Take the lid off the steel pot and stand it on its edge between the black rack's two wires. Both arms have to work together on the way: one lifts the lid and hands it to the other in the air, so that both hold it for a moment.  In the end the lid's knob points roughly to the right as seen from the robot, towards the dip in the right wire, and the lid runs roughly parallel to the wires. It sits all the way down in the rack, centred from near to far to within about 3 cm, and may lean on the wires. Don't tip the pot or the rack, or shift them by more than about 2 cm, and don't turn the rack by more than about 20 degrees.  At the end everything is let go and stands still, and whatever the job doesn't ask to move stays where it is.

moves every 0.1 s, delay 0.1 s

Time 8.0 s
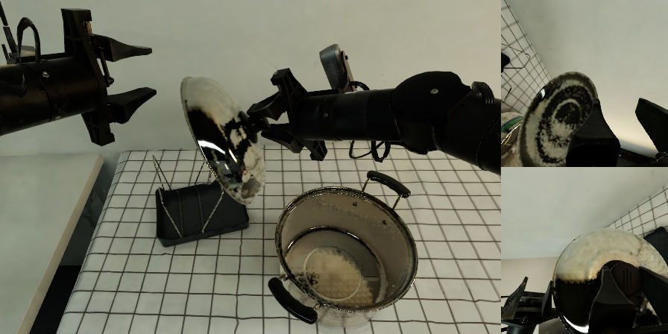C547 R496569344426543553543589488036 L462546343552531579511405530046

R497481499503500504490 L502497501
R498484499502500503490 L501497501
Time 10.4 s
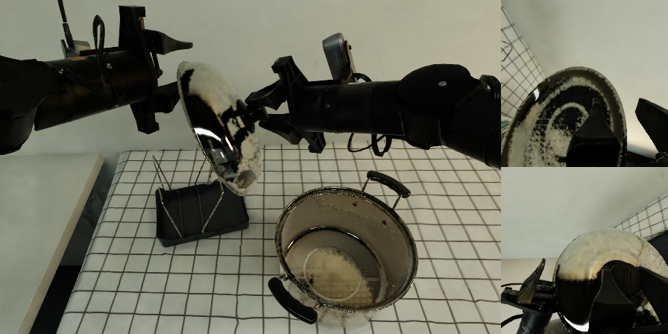C547 R496564345425538554540591490036 L474548351553530579510405529046

L500500501500500501460
L500500500500500501470
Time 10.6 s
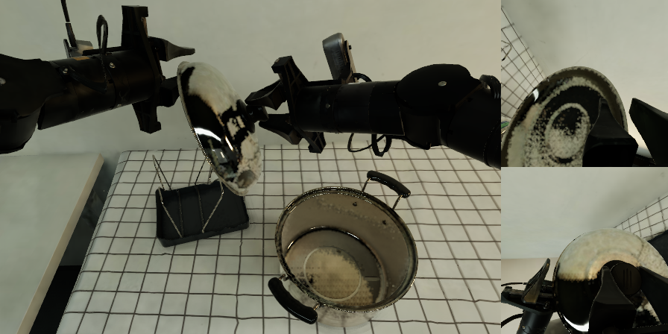C547 R496564345425538554539591490036 L474548351553530579510405529021

L499500500500500501490
L500500499500500500493
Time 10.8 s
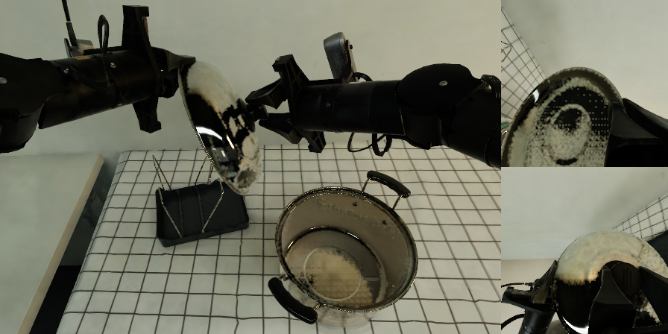C547 R496564345425538554539592490036 L474548351553530579511405529008

L500500499500500500493
L500500499499500500493
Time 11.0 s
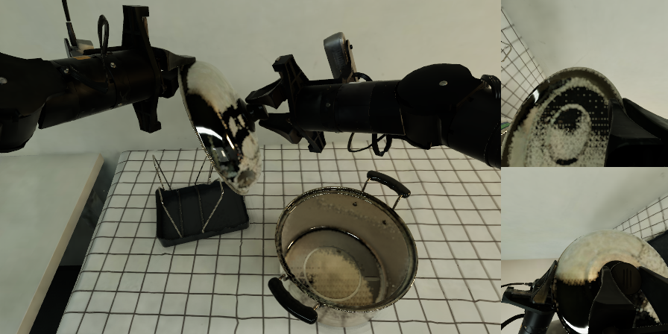C547 R496564345425538554539592490036 L474548351553530579511405529008

hold
hold
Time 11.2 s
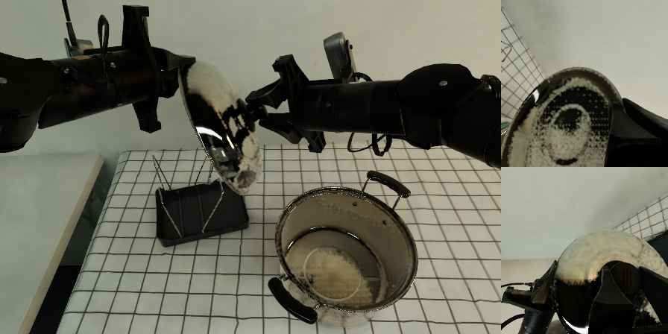C547 R496564345425538554539592490036 L474548351553531579511405529008

hold
hold
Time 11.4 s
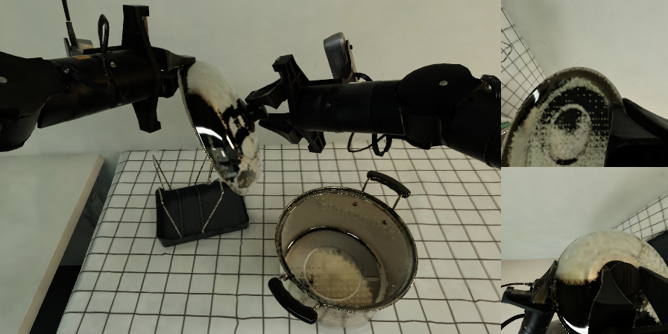C547 R496564345425538554539592490036 L474548351553531579511405529008

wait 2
R500501500500499499540
R500501500500499499540
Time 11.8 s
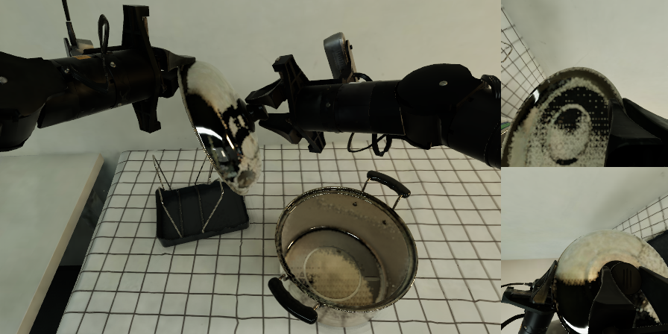C547 R496564345425538554539592490039 L474548351553531579511405529008

R499501499500499499538
R499501499499500500519 L499498501
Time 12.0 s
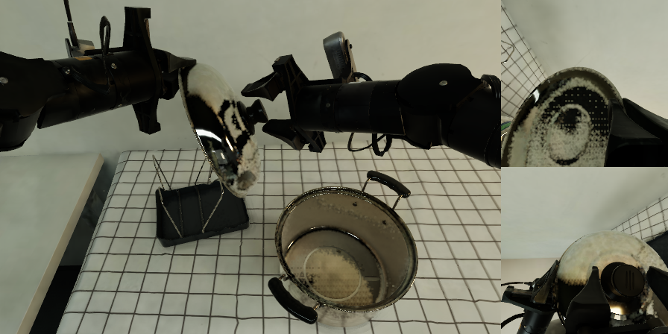C547 R496564345425538554539591491069 L474549351553532579513405530008

L499498501
L499498501
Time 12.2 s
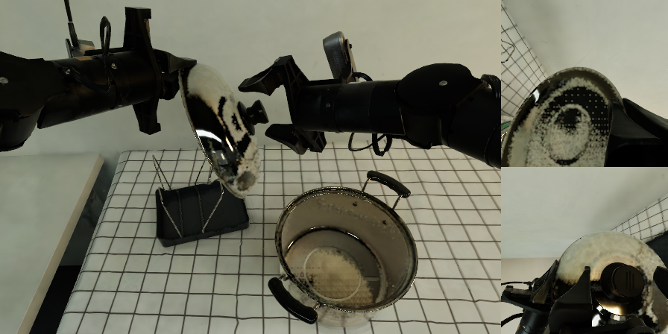C547 R496564345425538554540591491080 L474549351553532579513405530008

L499498501
L499498501
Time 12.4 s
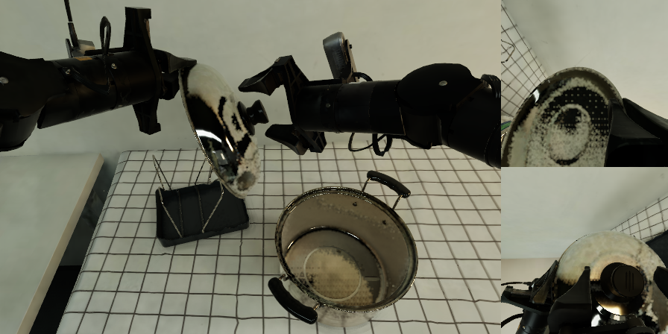C547 R496564345425538554540591491080 L474549351553532579513405530008

L499498501
hold
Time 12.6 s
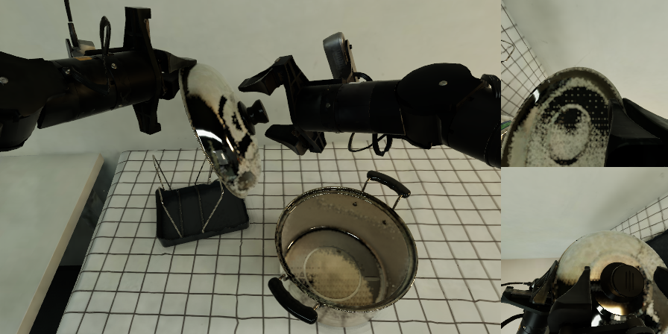C547 R496564345425538554540591490080 L474549351553532578512405530008

R507495495 L486499506500497503493
R515490490 L473500511499495507493
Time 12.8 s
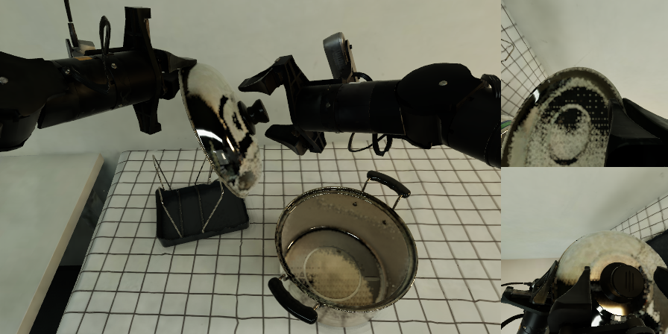C547 R496564345425538554539591490080 L474549351553532579512405530008

R520487485 L463500515498493511493
R522491485 L463501514497494512493
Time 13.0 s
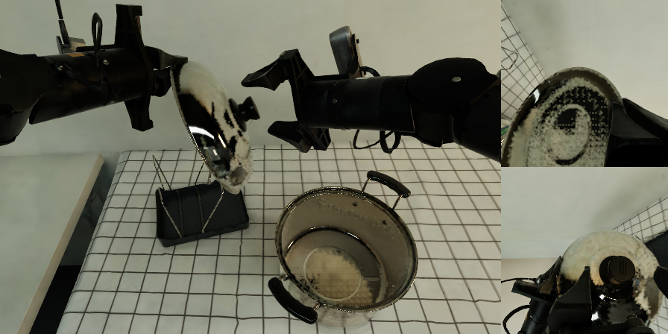C547 R498560343425537555539592491080 L469549353549534580514406531008

R520495487 L467502512497495511493
R517497490 L473502509497496509493
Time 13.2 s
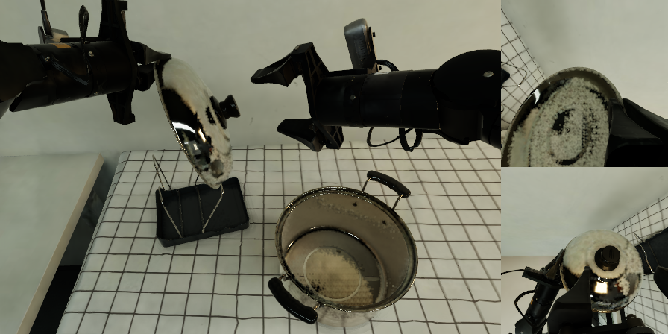C547 R501558340424537554539592492080 L463549356544538582518407533008

R512500494 L482502506498497507493
R510501495 L486501505498498506493
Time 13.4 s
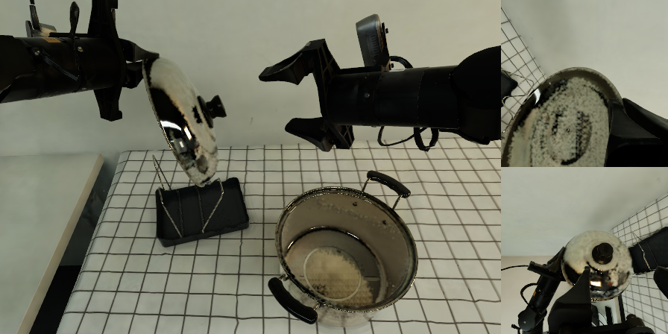C547 R503556338424537554539592492080 L459549358540541582522409535008

R510502495 L487501504499498505493
R510502495 L487501504499498505493
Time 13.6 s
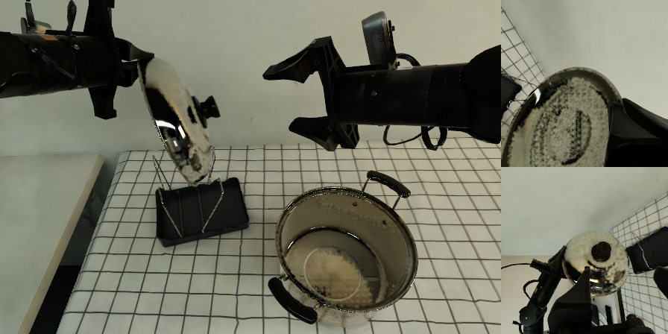C547 R505555337424537554539592492080 L457549358538542582523410536008

R509502496 L488500504499498504493
R507503497 L489500504499498504493
